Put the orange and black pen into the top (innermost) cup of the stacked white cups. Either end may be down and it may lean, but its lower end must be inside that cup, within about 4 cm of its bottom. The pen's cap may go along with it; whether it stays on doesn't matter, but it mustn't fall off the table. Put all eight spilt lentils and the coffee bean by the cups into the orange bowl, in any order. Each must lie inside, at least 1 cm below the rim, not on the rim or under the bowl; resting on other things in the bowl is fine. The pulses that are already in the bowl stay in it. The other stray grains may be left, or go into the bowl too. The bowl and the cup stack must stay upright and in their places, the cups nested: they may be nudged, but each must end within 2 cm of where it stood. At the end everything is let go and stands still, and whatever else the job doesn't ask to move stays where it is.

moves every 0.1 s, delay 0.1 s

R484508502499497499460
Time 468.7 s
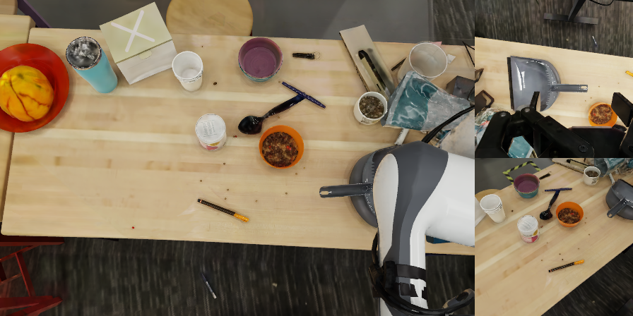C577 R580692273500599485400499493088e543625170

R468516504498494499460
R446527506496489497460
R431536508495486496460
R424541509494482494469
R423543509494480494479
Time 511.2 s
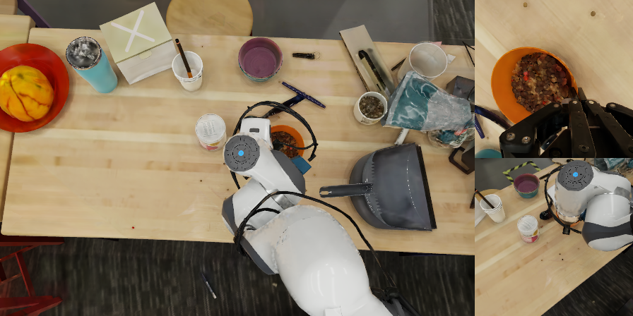C577 R521776311519597518427526437004e534637218

hold
hold
hold
hold
hold
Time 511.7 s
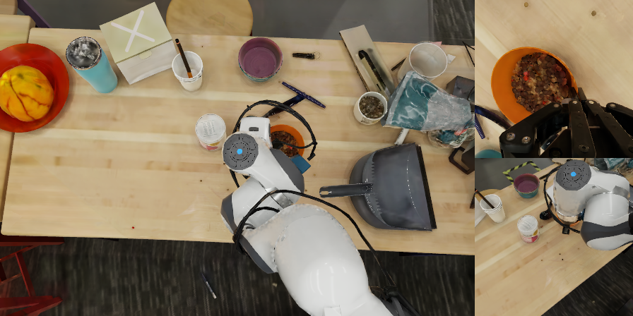C577 R521776311520597517427526437004e534637218

hold
R500501499500500500521
R500501499500500500521
R500488498500500501518
R499474498500500501509
R504457490496505507500
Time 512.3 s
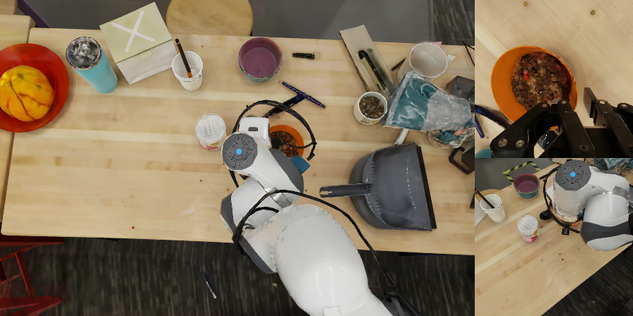C577 R520776311520597517427526437025e534637218

R510443482491509512500
R526453463489511516500
R539469447488512518500
R541504442492508514500
R538531443495504509500
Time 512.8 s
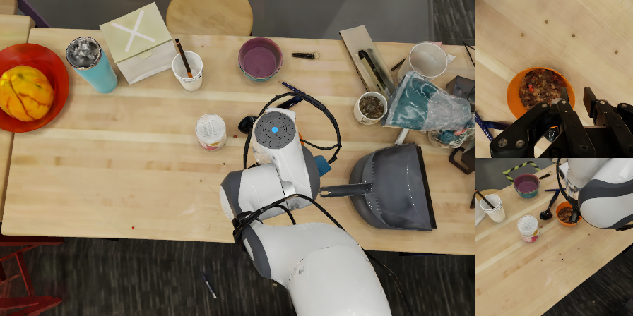C577 R526762304505600503416506447025e537631207

R525546457499501504500
R514552472
R507545486
R505538495
R506527500
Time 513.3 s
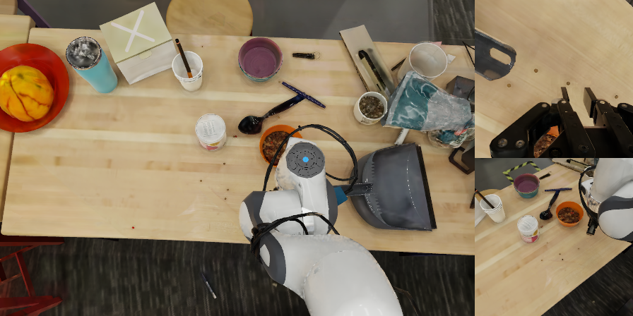C577 R533777290500600498414499449025e540631207

R506518502
R506511502
R506507503
R506505503
R506504503
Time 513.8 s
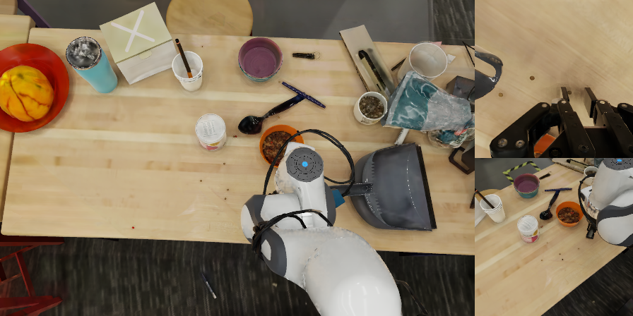C577 R533783290500600498414499449025e540633212

R506504503
R506504503
R506504503
R506504503
R505504503
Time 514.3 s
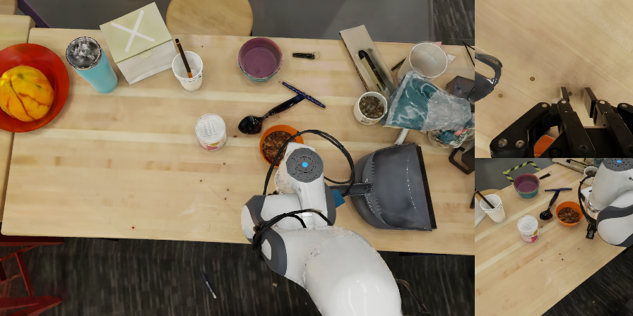C577 R533783290500600498414499449025e541633213

R505504503
R505503503
R505503503
R505502503
R505502503
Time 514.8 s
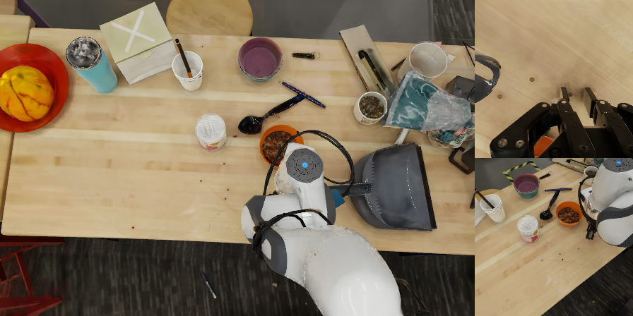C577 R533784289499600498414499448025e541634213

R504502502
R503502500
R501502498
R500502497
R500502497
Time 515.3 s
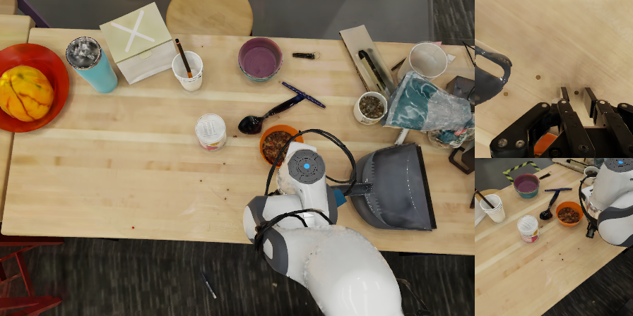C577 R535784291500600501414500448025e541634214

R500502497
R500502497
R500502497
R500502497
R500502497
R500502497
R500502498499500500476
R500501499499500500476
R500499498499500500479
R501498498499501500490
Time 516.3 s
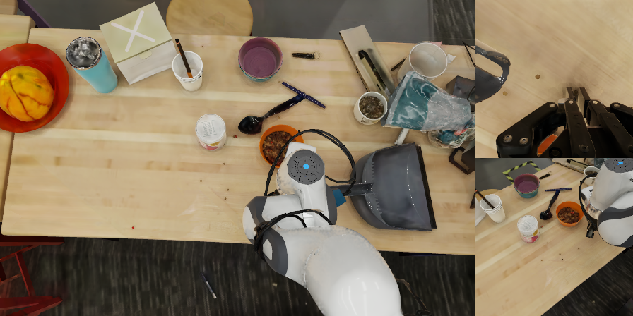C577 R534784291500600501415501448011e540634214

R501486499
R501473499
R499450510
R497429520499503500497
R491433542499507501497
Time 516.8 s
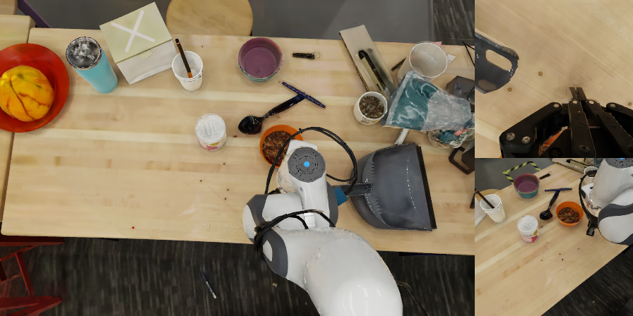C577 R535779293501600501414501449004e540633212

R484447559499511502497
R481478561498513502497
R481505560497513503497
R485527544496510503497
R491538531496507502497
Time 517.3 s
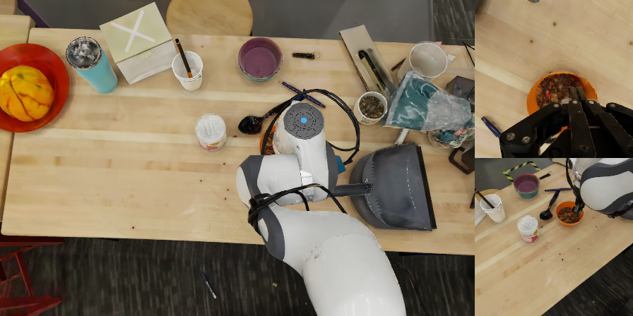C577 R532765311501600503408502460004e539633212

R495533519497504501497
R497523514
R497510511
R498500509
R498495508
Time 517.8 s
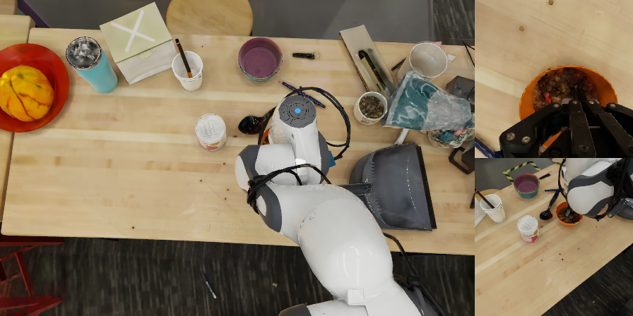C577 R530777315500600500407500464004e540640223

R498493507
R498493506
R498494505
R499495503
R499497501
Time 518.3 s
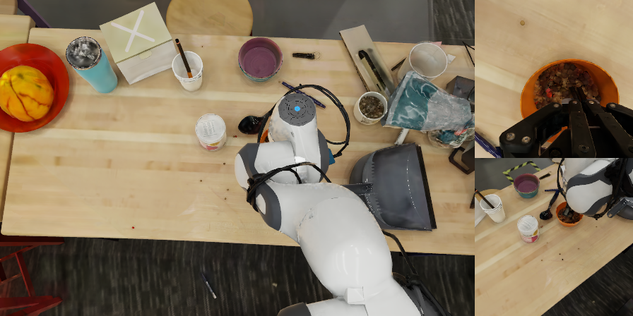C577 R530776317500600501407500464004e540640224

R500498499
R500499498
hold
hold
hold
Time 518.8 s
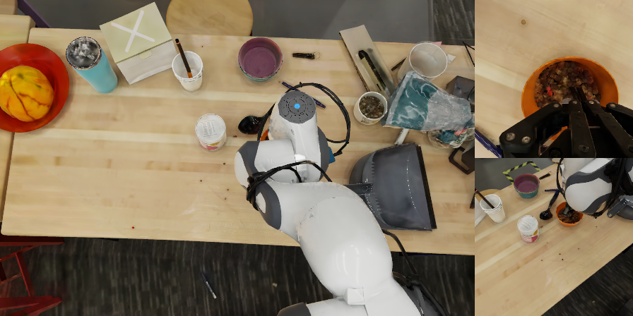C577 R530776317500600501407500464004e540640224

hold
hold
R500490499500500500521
R501480499500500500521
R512464492500498500518
R523451484500497501509
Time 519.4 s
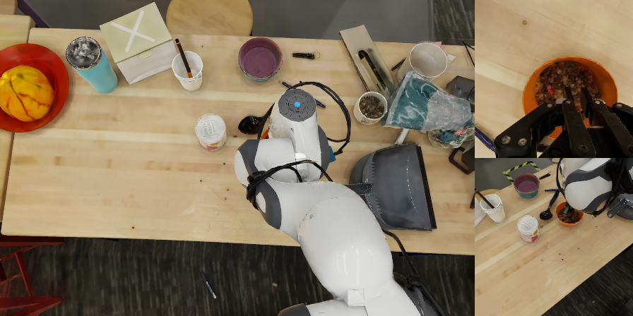C577 R530775318500600500407500464016e540640223

R541458472500495501500
R554470462501493501500
R556499456501493501500
R552523455500493502500
R535541465501495502500
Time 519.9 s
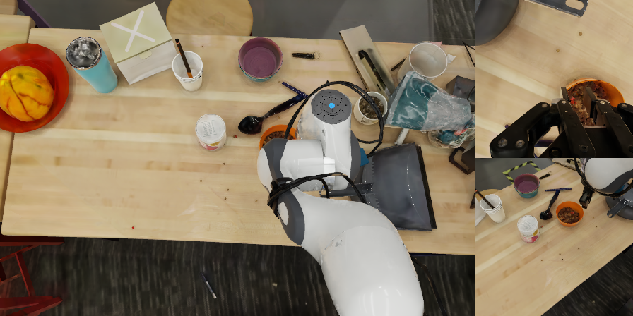C577 R546763310502600499408501460025e543634213

R521551476502496502500
R508547487503497502500
R503541495503498502500
R502529499502498501500
R503519501502498501500
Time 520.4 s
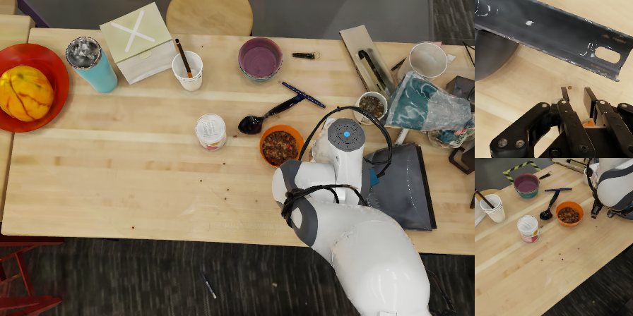C577 R553778303501600498409500458025e545635216

R503511502503498501500
R503507503503498501500
R504505503503498500500
R504505502503498500500
R504505502503498500500
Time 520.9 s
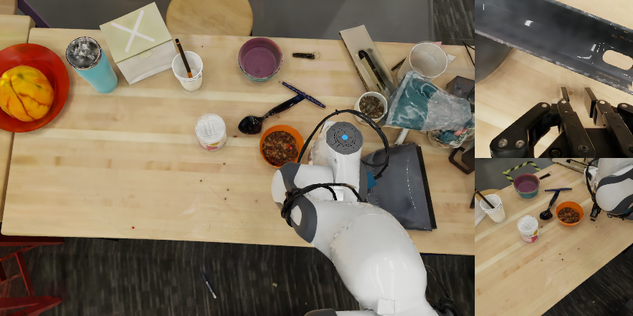C577 R553783302500600498409499458025e546637219

R503505501502498500500
R503505501
R503504501502498500500
R503503502502498500500
R503502502503498500500
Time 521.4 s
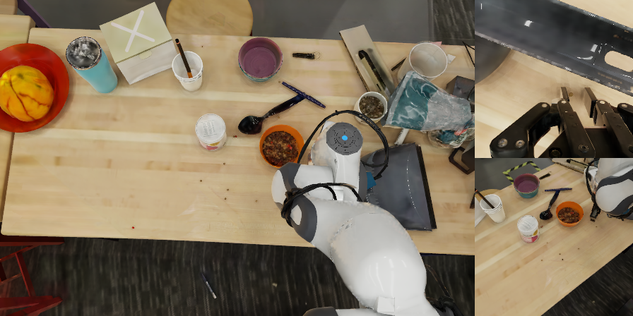C577 R553783302500600498409499458025e546638220

R503502502503498500500
R503502501
R502502499
R501501498
R500500498
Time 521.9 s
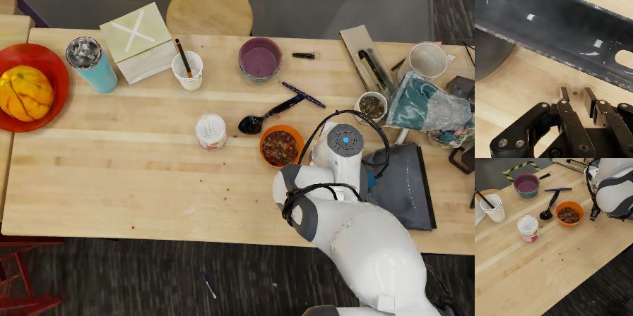C577 R554784303500600500410500456025e546638220

R500500498
R500500497
R500500497
R500500497
R500500497
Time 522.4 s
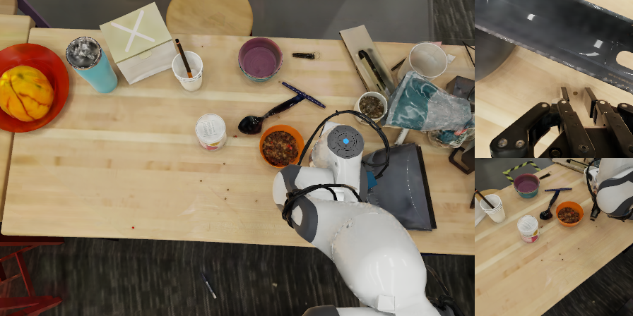C577 R554784303500600501410501456025e546638220

R500500497
R500500497
R500500498
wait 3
R499500499499500501476
R499500499499500501476
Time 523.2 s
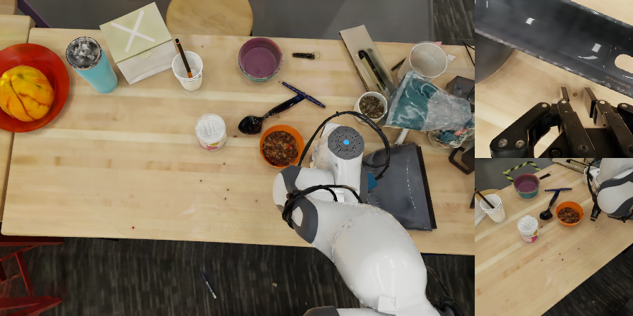C577 R554784303500600501410501456023e546638220

R500500500499500500479
R500500501499500500490
hold
hold
hold
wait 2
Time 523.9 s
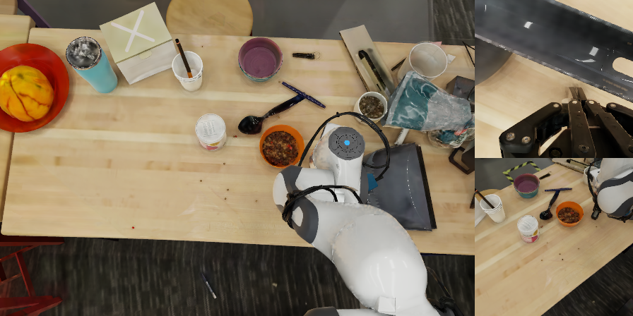C577 R554784302500600501410500456004e546638220

R500500502
R500500503
R499500503
R499500503
R499489503
R499477503
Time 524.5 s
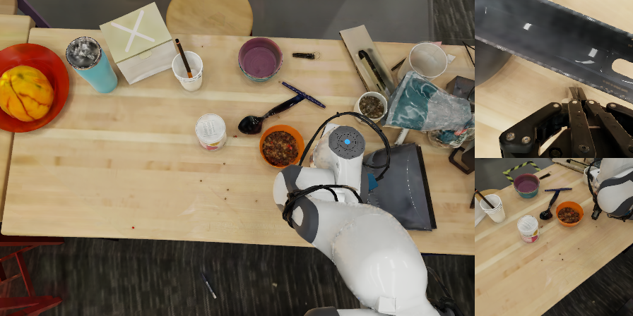C577 R554784302500600500410500456004e546637219

R497456504
R495437504501499500497
R485433510501487500497
R475438515502475501497
R467458519501467501497
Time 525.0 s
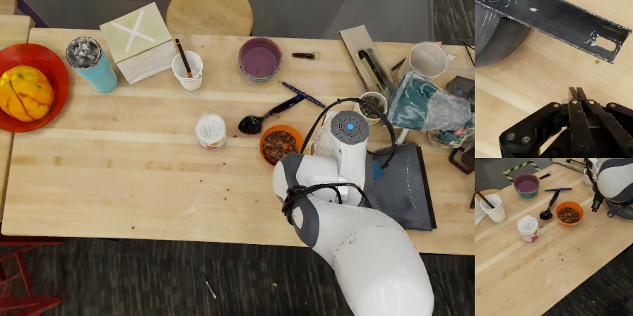C577 R553772305500600499412500453004e545634214

R464476521501463501497
R464495523500461501497
R465506525500459500497
R469521525500460500497
R473532525500461500497
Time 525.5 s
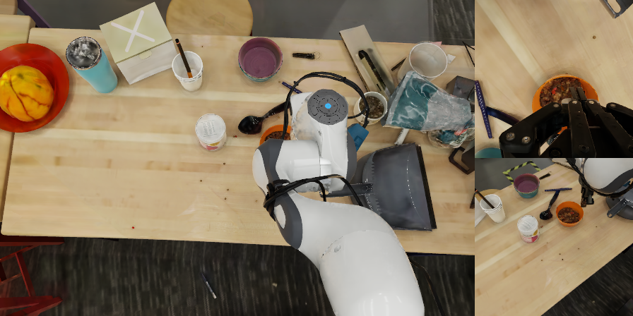C577 R539761313499600500447500415004e542633212

R482538520500471500497
R489540517501481499497
R494533514502489499497
R496525511503494499497
R497514510503497499497
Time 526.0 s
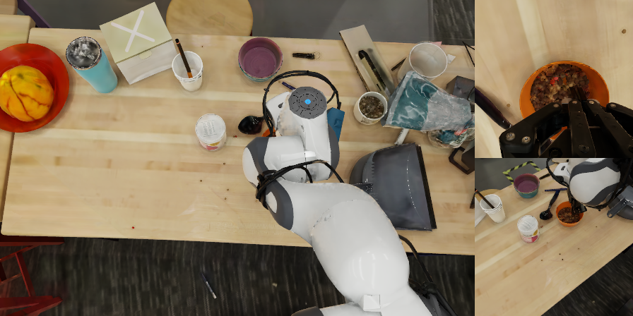C577 R534774316499600497474497404004e543639222

R498505508503498499497
R499501508503498499497
R499499507503498499497
R499500506503499499497
R499500505503499499497
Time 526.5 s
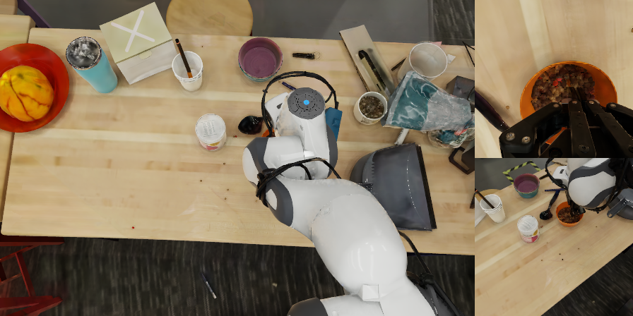C577 R533776317499600498475497403004e543641225

R499500504
R500501502
hold
hold
hold
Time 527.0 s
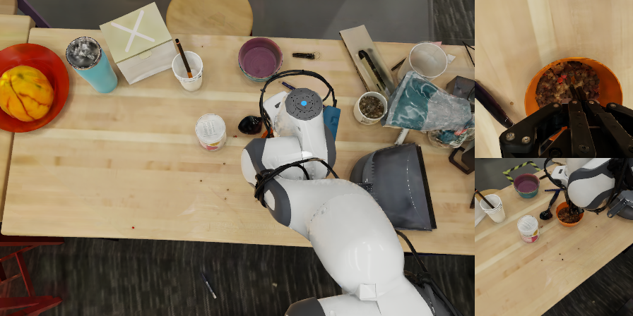C577 R533776319500600500476500403004e543641225

hold
hold
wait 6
R500488499500500500521
R500477498500500500521
R504459487500500500518
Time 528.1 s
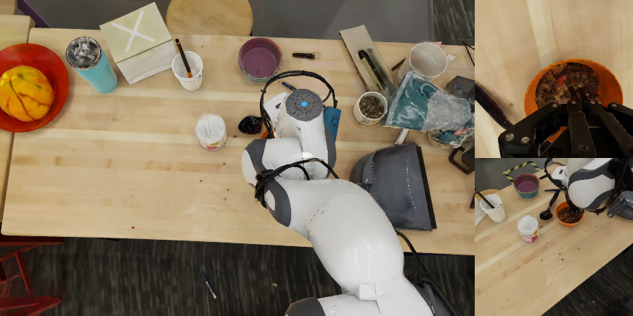C577 R533776319500600500476500403011e543640224

R507445474499500500508
R514452452
R519465434
R523496428
R524521430
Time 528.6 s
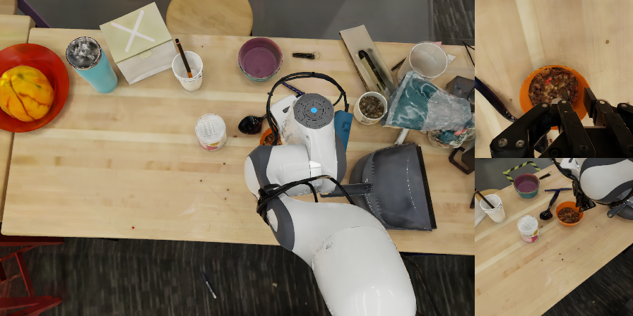C577 R536763312501600501475502403025e542633213

R520540448
R517550465
R512545481
R510539493
R509527500
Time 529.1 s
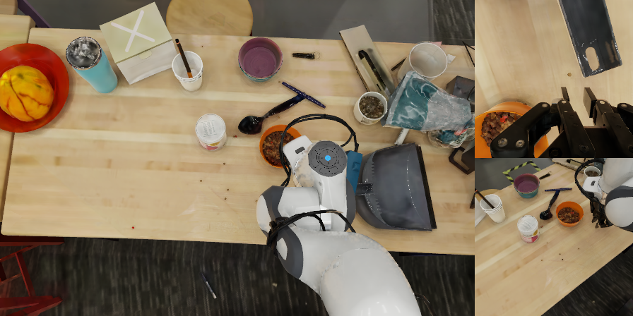C577 R544775293501600500474500403025e542631207

R508518503
R508511504
R508507504
R507505504
R506504504
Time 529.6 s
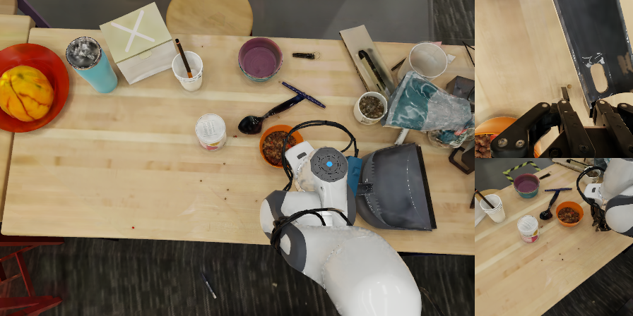C577 R545783291500600500474500403025e544633213

R505504504
R505504504
R505504504
R505504504
R504503504
R504503504
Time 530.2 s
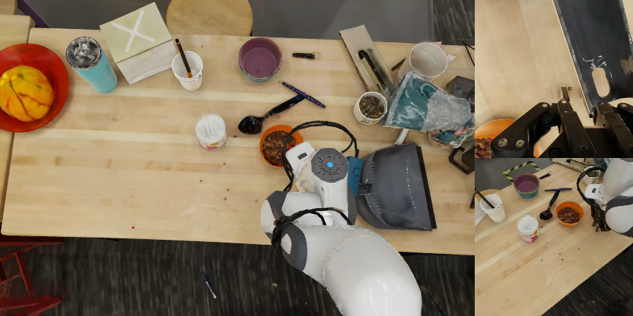C577 R546783291500600500474500403025e544634213

R504502504
R504502504
R502501504
R500501504
R498500503
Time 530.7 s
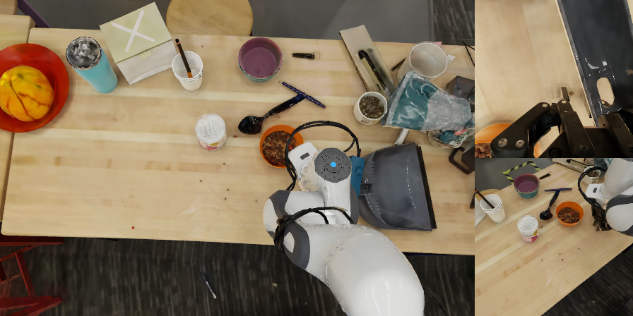C577 R547784292500600500476500403025e545634214

R497500502
R498500500
hold
hold
hold
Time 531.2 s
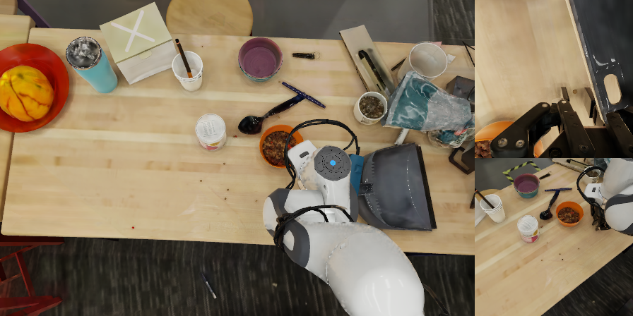C577 R547784293500600500476500403025e545634214

R500500499500501500476
R500500499500501500476
R500501498500501500480
R500501498500501500490
R496490500
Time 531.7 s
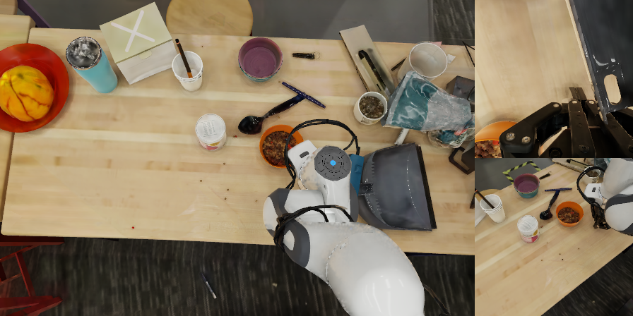C577 R547784293500600500476500403004e545634214

R491480501
R487458503
R484439505
R481436512500513500497
R480442518500525500497
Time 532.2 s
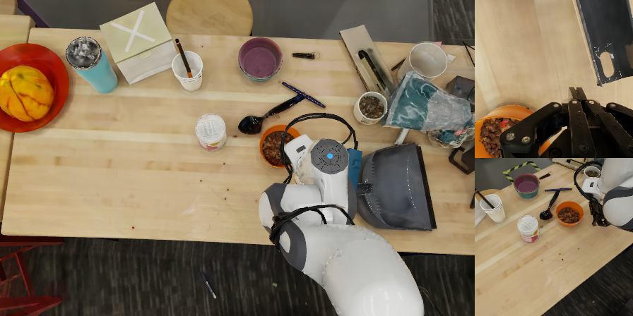C577 R544778294500600500477500403004e544632211

R479460522500534501497
R478475524500539501497
R479488525499541502497
R480494526499541502497
R482499528499542502497
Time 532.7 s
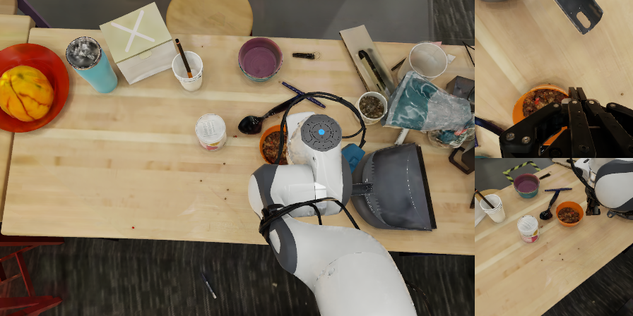C577 R539763302501600501442502419004e541630205

R483501529499542501497
R484505530498542501497
R485507531498542501497
R486516530498541500497
R487523529498541500497
